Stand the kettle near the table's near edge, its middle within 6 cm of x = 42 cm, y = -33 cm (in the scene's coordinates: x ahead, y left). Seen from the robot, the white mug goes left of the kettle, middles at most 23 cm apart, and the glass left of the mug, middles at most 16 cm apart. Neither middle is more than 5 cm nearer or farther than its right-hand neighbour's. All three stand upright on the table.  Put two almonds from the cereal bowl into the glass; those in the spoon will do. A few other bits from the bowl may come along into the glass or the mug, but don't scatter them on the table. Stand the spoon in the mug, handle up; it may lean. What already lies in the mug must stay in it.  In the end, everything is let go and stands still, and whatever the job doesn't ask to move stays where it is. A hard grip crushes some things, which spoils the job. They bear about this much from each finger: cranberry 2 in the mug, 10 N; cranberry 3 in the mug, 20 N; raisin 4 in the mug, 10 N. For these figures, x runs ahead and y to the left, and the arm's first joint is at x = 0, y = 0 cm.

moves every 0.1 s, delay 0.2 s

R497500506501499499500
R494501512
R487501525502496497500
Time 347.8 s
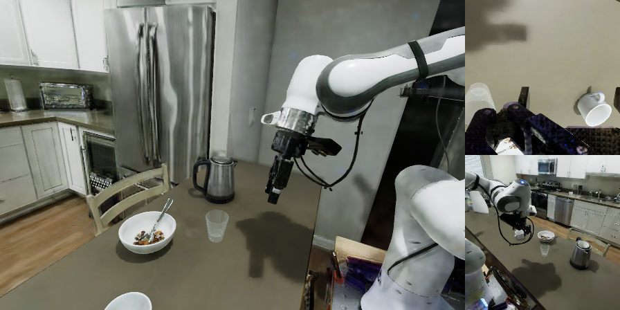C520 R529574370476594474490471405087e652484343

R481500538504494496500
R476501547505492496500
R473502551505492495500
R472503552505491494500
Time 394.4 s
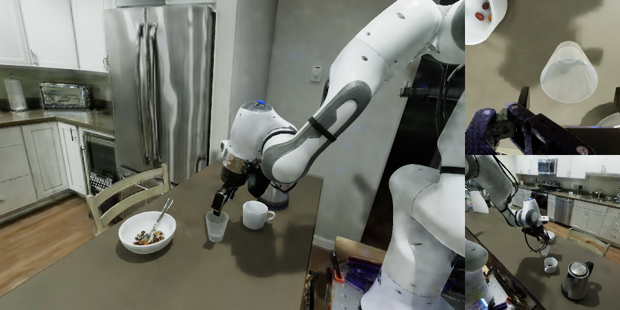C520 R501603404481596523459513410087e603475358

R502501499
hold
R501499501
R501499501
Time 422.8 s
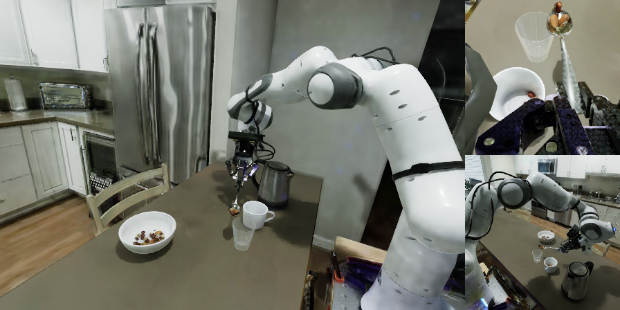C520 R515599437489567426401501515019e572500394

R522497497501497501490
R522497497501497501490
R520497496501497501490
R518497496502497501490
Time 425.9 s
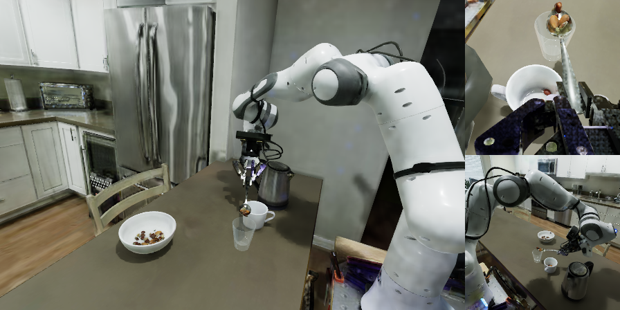C520 R523598437492567426401500511019e574498393

hold
hold
hold
hold
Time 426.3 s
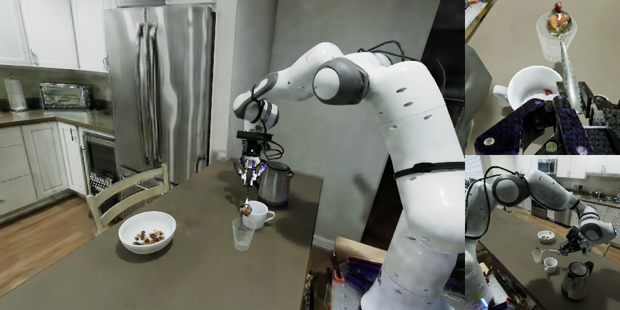C520 R523598437492567426401500511019e575497393

hold
hold
R500501502
R500501502
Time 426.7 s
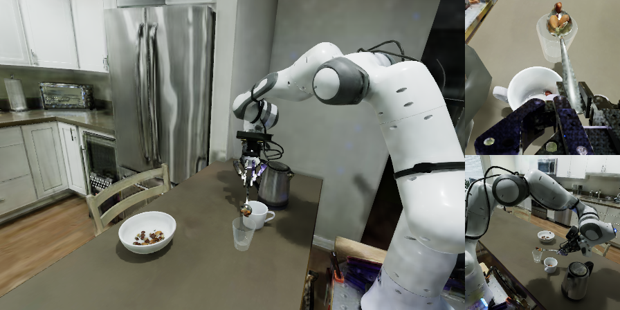C520 R523598436492567426401500511019e574497393

R500499501504501500490
R499498500507501500490
R498494497511501500490
R498490494514501499490
R498487492516501498490
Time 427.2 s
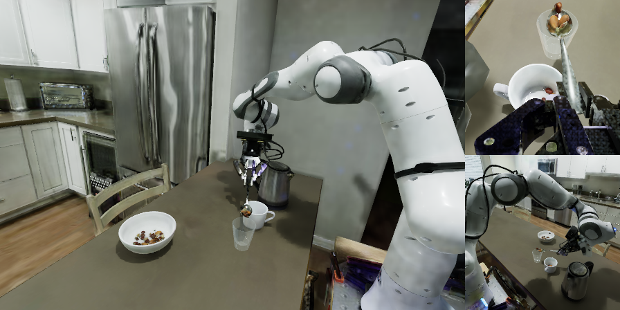C520 R523598437492570429401500511019e575496391

R498486490516502498490
R499485488516502498490
R500486487516503498490
R500486486517503498490
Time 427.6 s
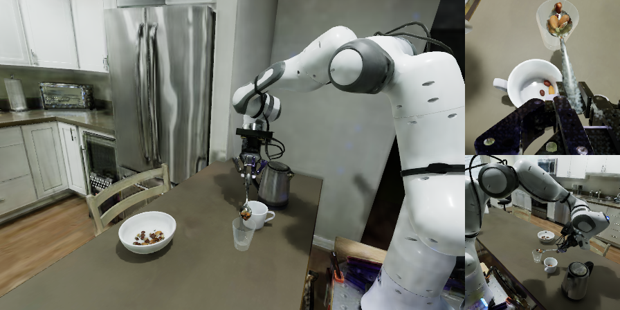C520 R522595436494580440400499509019e579489383

R500486486517503498490
R500486485517503499490
R499486484517504499490
R499486484517504499490
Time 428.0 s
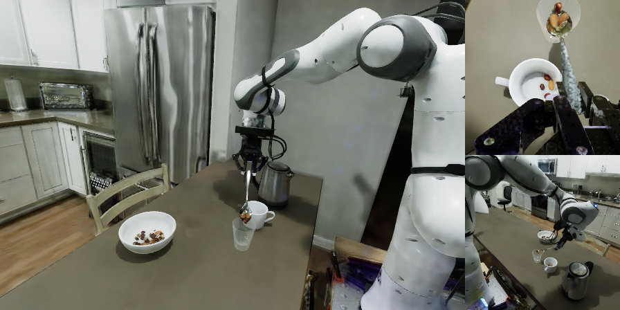C520 R522591432496590457400499508019e588481373

R499486483517504499490
R498487482517503499490
R498487482517503499490
R498487482517503500490
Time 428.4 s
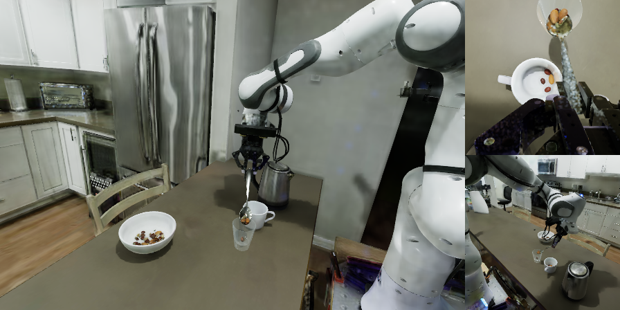C520 R522588428497596473400500508019e598476365

R498487483517503500490
R498488483517503500490
R498488483516503500490
R498491488512503500490
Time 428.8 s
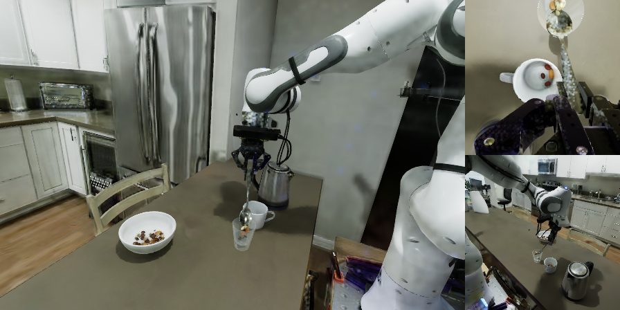C520 R522585423499599490400500508019e607474359

R498492490510503501490
R498494493509504501490
R497494494509504501490
R497495494509503500490
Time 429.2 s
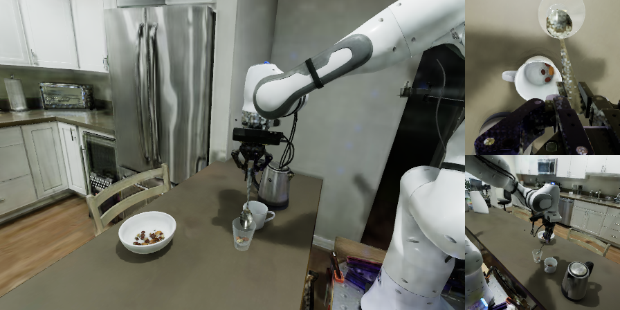C520 R522583418499600501400499508019e614474355

R497494494508503500490
R497494494508503500490
R497495496508503501490
R497495498506503501490
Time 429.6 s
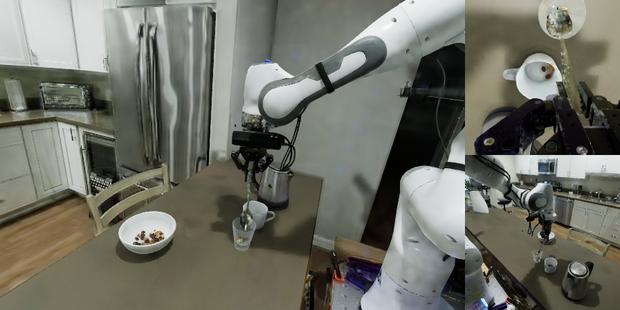C520 R522582416500600508400500508019e617474353

R498496501504503501490
R498497503502503501490
R497497505501503501490
R497497505501503501490
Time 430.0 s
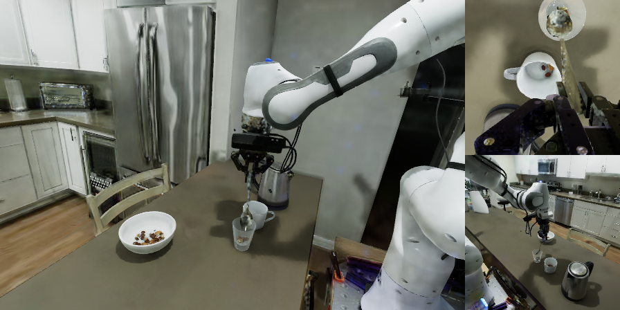C520 R522581414500599513400499508019e619474351

R497497506501503501490
R497497506501503501490
R497497506501503501490
R497497506501503501490
R497497506501503501490
R497498505501503501490
R497498503
R497498502
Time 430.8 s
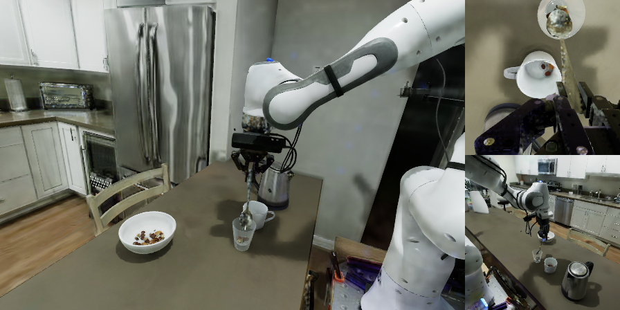C520 R522581414500599513400498509019e619474351

R497499501
R497499501
R498499501
R498499501
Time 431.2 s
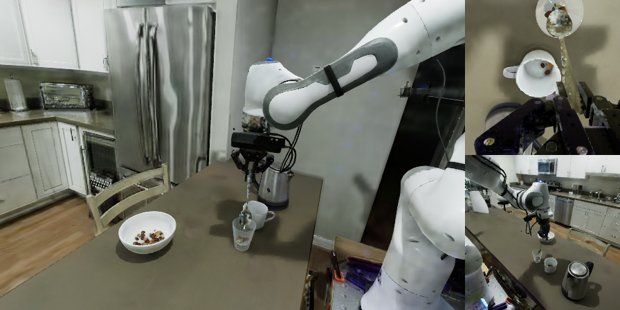C520 R521581415499599514401498510019e619474351

R498499501
R498499501
R498499501
R498499501
R498499501
R498499501
R498500501
hold
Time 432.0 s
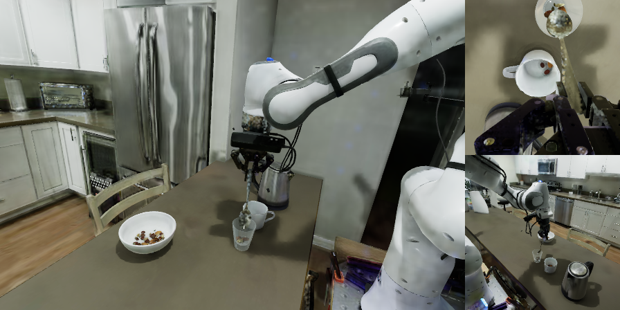C520 R521581415499599514401498511019e619474350

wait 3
R500495502
R500488503
R502469510497500499490
R506453515495500499490
R512458526494499499490
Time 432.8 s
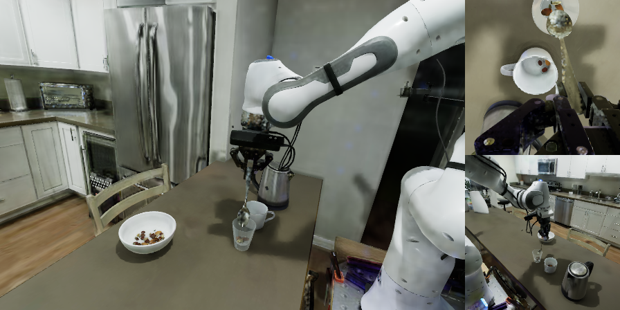C520 R520578416499599515401497511019e619474350

R516470534493498500490
R519486537493498500490
R520498538493498500490
R518504539493498499490
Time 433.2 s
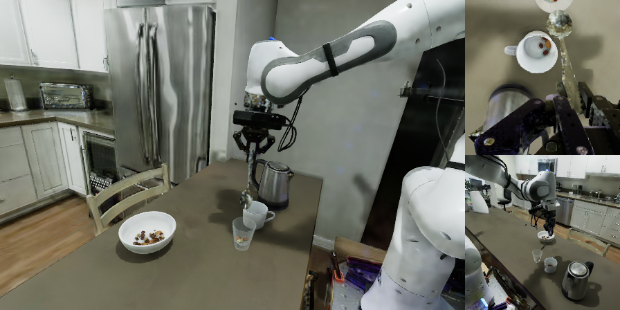C520 R523568425499599513401497512019e619474351

R517506539493498499490
R515509539493498499490
R515512540493498500490
R513514537492497500490
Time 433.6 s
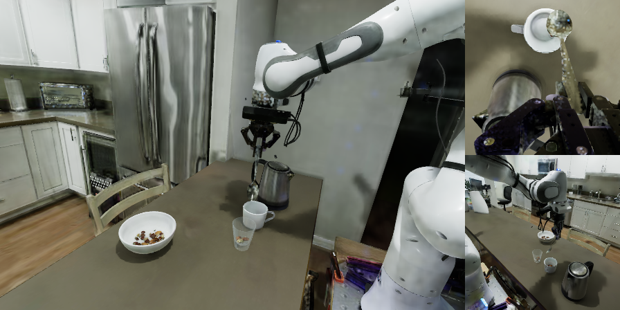C520 R530568440499600509401497513019e616474355

R509525527491497500490
R504536518490497501490
R500542510490498501490
R498547505490498501490
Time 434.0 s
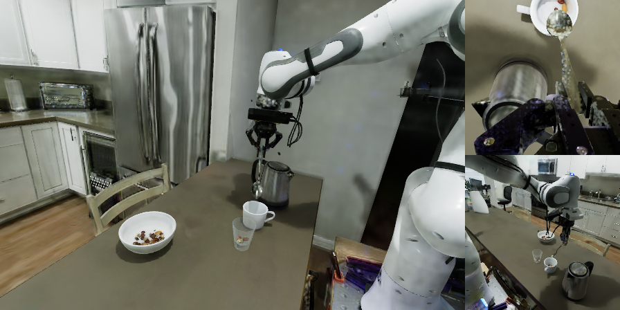C520 R534573449499600504401498512019e610474359

R497545504491498502490
R496540503492498502490
R497533503493498502490
R497521503496498502490
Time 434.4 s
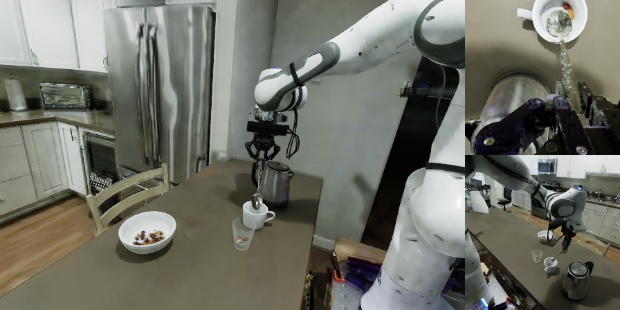C520 R534588450499600493401500512019e601476365

R497516503496499502490
R497513502497499503490
R497512501497499503490
R498512502497498503490
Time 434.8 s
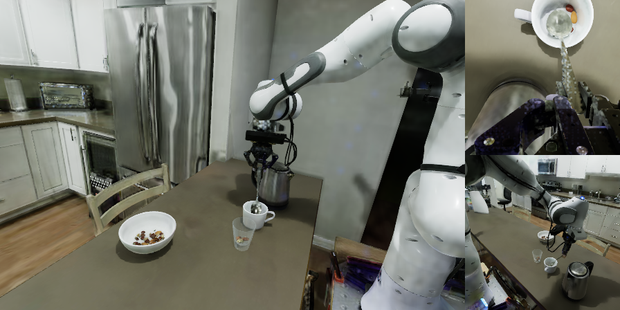C520 R534595450499599489401501512019e596477369

R498511502497498502490
R498510502497499502490
R498509502498499502490
R498508502498499502490
